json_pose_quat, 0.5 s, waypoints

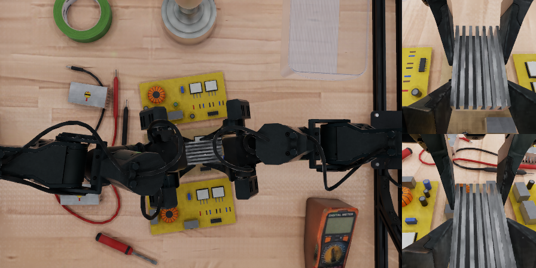R -20 -46 77, -9 84 -53, 99 11 -1, 44. L -24 -8 74, 8 -74 -67, -99 -11 0, 44. Camera -4 -11 704, 3 -4 -100, 1 -100 4
{"right": {"position": [-0.020, -0.046, 0.077], "rotation": [0.361, -0.588, -0.650, -0.320], "gripper": 0.044}, "left": {"position": [-0.024, -0.008, 0.074], "rotation": [0.270, 0.682, -0.610, 0.301], "gripper": 0.044}}

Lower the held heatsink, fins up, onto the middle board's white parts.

{"right": {"position": [0.005, -0.063, 0.048], "rotation": [0.367, -0.587, -0.647, -0.319], "gripper": 0.000}, "left": {"position": [0.001, -0.026, 0.043], "rotation": [0.270, 0.681, -0.612, 0.297], "gripper": 0.000}}
